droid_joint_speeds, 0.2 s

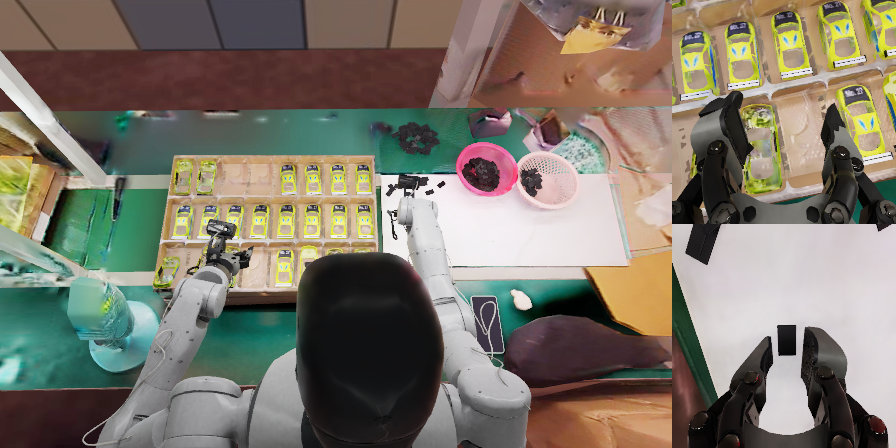R joints -45 -87 79 -51 -83 15 64, 584 -233 18, 38 -7 -92, -14 -99 2, 26. L joints 96 -48 -88 -125 50 11 -51, 426 279 185, 73 -17 -67, -22 -98 0, 65. Camera 29 29 1281, 39 -2 -92, -3 -100 1

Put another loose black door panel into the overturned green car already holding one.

[0.00, 0.00, -0.01, 0.00, 0.00, 0.00, 0.00, 1.00, 0.00, 0.00, 0.00, 0.00, 0.00, 0.00, 0.00, 0.47]
